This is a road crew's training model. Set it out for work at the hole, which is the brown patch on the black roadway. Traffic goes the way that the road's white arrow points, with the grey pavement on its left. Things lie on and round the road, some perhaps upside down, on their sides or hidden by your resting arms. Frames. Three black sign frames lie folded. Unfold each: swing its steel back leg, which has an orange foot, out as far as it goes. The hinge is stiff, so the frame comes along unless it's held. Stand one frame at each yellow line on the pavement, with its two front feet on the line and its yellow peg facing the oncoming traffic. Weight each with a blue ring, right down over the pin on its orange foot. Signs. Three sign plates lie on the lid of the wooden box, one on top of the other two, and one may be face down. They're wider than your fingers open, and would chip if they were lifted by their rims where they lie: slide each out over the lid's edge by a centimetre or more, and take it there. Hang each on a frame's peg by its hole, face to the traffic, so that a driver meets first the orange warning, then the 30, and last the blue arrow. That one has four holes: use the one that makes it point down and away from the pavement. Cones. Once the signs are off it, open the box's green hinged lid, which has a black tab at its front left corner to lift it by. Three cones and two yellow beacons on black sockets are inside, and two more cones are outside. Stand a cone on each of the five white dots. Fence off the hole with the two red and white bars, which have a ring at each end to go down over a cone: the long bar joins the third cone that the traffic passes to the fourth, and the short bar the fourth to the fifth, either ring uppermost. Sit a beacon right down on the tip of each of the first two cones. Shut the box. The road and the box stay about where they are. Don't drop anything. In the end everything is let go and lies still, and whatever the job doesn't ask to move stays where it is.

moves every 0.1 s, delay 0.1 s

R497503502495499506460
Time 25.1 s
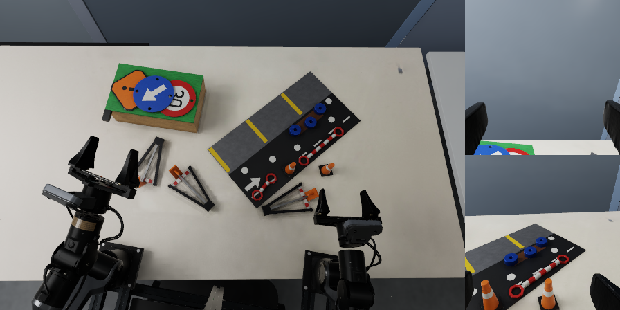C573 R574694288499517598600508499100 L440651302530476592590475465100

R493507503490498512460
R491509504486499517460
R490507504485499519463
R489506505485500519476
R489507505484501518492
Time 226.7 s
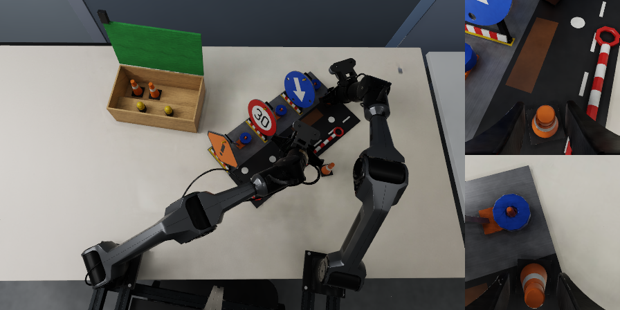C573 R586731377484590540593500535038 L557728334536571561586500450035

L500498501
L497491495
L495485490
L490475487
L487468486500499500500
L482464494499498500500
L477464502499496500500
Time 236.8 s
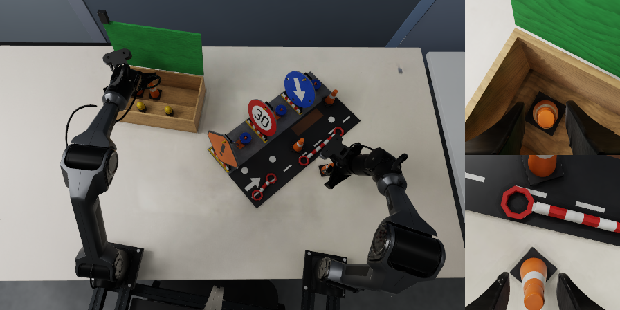C573 R578732314476595519563501578038 L419727382480585550593500536035

R500499500500500500461 L500500500500500499465
R500499500500500500477 L500500500500500500480
R500500500500500500481 L501500500500500499486
R500500500500500500481 L501500500500500499486
R500499500500500500481 L501500500500500500486
L501485499
L501470497
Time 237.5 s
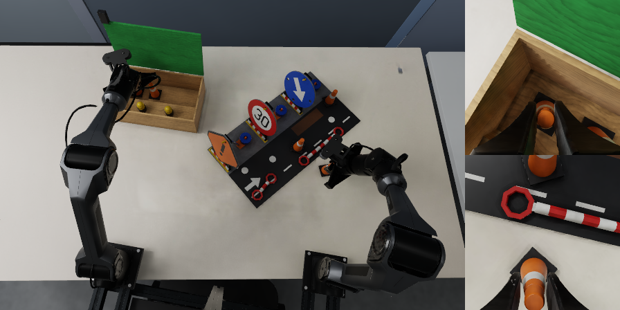C573 R578732314476595519563501578020 L419726382480584550593500537016

L501471496
L503465490
L504460485500502500490
L504458482
L507457478500503501490
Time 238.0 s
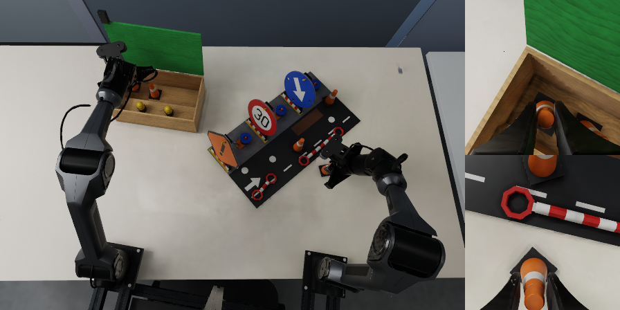C573 R578732314476595519563501578020 L419717381480584550593500537016

L509461473500504501490
L512463470499504501490
L510474477499504501490
L513476477499504501490
L516475474499506501490
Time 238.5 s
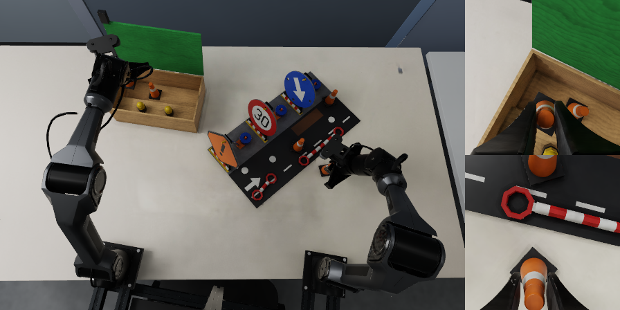C573 R578732314476595519563501578020 L421700374482582554594499534016

L520471469499507501490
L516477476499506500490
L519478476499506500490
L523480473498508500490
L527477469498509501490
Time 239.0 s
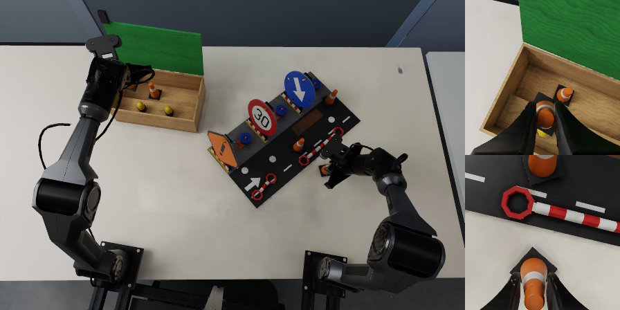C573 R578732314476595519563501578020 L427689366486581556596498527016

L521482475499507501490
L523484476499508501490
L527485474499510501490
L532483470499512501490
L525487476499509500490
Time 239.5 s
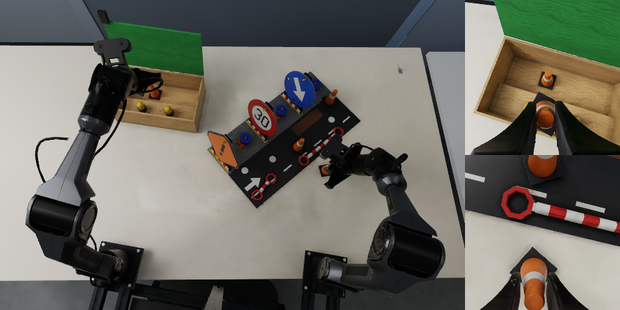C573 R578732314476595519563501578020 L436681359491581558599499517016

L526489476499510500490
L529490475498512500490
L536488471498514501490
L528491476498511501490
L528493476499511501490
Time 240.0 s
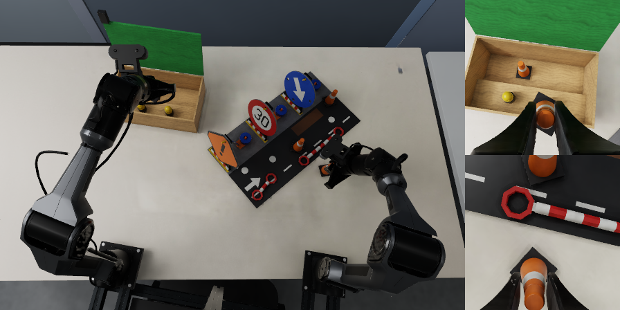C573 R578732314476595519563501578020 L449674350502580560600498500016

L531493476499512501490
L537492473499515500490
L529494477499512500490
L529496477499512500490
L532497476499513501490
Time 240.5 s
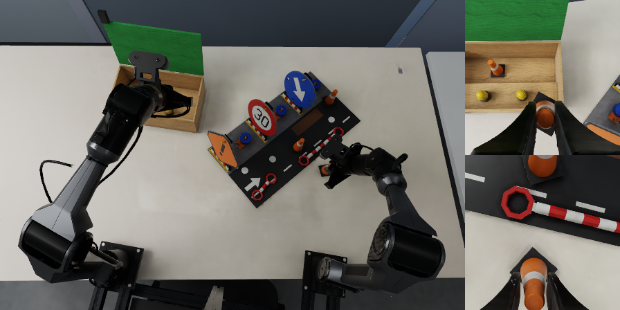C573 R578732314476595519563501578020 L461671344511580560599497486016

L537497473499515501490
L529498478498512501490
L529498478499513501490
L532498477499514501490
L539497475500516501490
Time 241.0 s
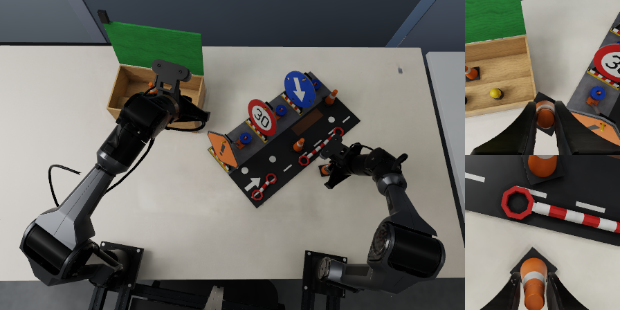C573 R578732314476595519563501578020 L474670336521580556595498468016

L530497479500512500490
L531498480500512500490
L534499479500514500490
L540500477500516500490
L532502482500513500490
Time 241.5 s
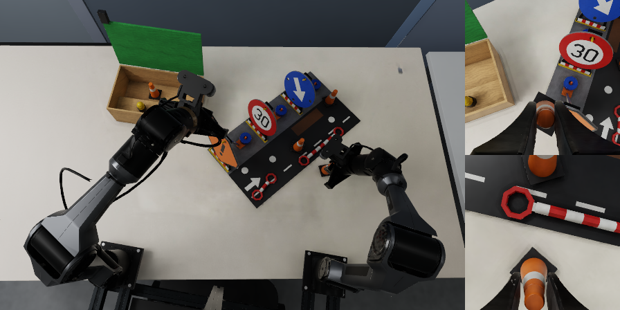C573 R578732314476595519563501578020 L488669328531580552588498452016

L532505483500512500490
L536506482500513500490
L542507480500515500490
L533505484500512500490
R501491502 L533508485500512500490
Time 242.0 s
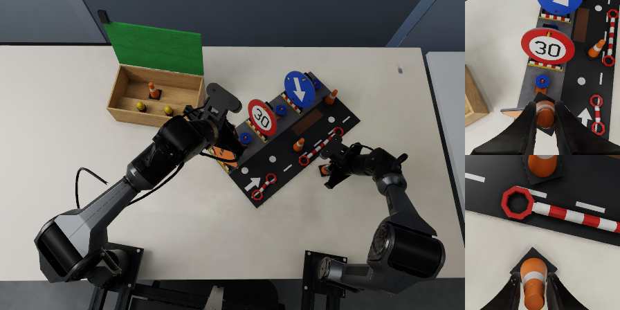C573 R578732314476595519563501578020 L500671322538580546579498439016

R501482505 L536510484500512500490
R501476506 L541513482500514500490
R501482502 L532510484500511500490
R502487509 L531512486501511500490
R504489517 L533516488501511500490
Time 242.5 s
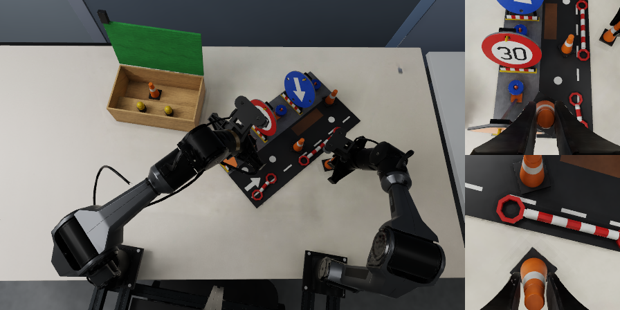C573 R579725317476595521563499578020 L514677316544581538568498426016

R505488524 L539520487501512500490
R504494517 L530515489500510500490
R504498520 L528519492500509500490
R505500527498501501490 L528523494500508500490
R506499534 L532528496500509500490
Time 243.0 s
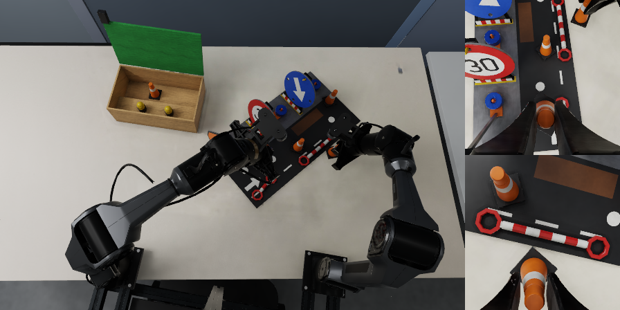C573 R581720327476595521563498578020 L525685313548582532558498419016

R505501524 L525521495500507500490
R505502524 L521523500500506500490
R505504528497502501490 L518527505500505501490
R506503535498502501490 L520533509500504501490
R504504524 L515525505500503501490
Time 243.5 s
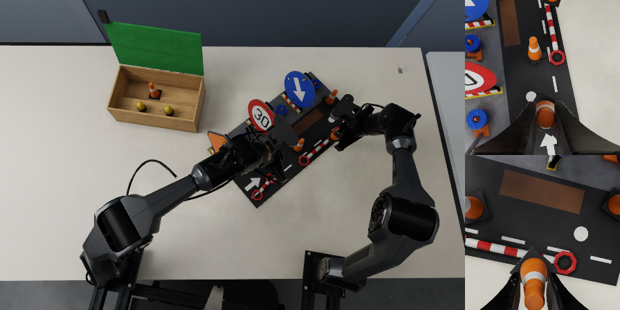C573 R584719340476595521564498577020 L534697314548583528552499414016

R504506523 L511525508
R504508526 L508527511501502500490
R505509532497501500490 L508532516501501500490
R503508522 L504526513
R502512516 L500527511499500501490
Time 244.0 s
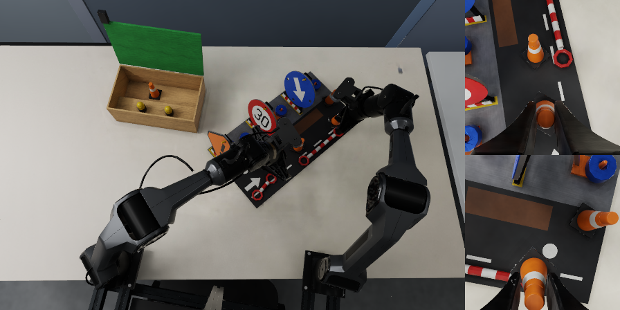C573 R586720352476595521564499577020 L537708318548583527550500413016

R502515512498502500490 L499525510
R502517511 L499525509500500501490
R502515509 L498525508
R502512508 L498520504
R501511505 L497517502
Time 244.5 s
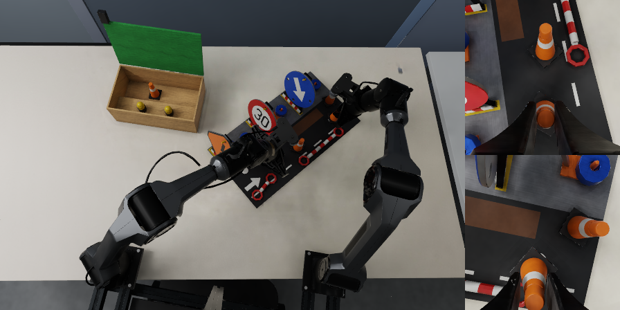C573 R587725357476595520565500576020 L537719323547584527550500414016

R500512503 L498515500
R500512502 L498514499
R501513502 L498513499
R500514501 L498513499
R500515500 L498512499
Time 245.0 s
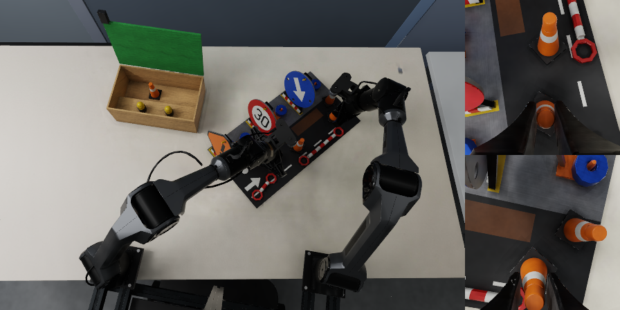C573 R587727359477595520565500576020 L537723323547584528550501414016

R500516499 L498513499
R499513498 L498510499
R499510498 L498507498
R499508499 L498504498
R499507499 L498503498
